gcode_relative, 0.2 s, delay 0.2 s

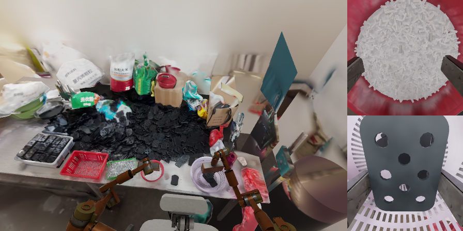R 497 -227 90, 0 0 -100, 23 -97 0, 54. L 488 240 98, 25 0 -97, 0 -100 0, 72. Camera -92 30 1322, 70 5 -71, 8 -100 1

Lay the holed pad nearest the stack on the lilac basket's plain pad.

T1 G91 G1 X-0.8 Y-4.3 Z-21.5 A-0.1 B0.2 C-0.1 S48.4
T2 G91 G1 X0.2 Y0.3 Z0.0 A0.0 B0.0 C0.0 S71.0
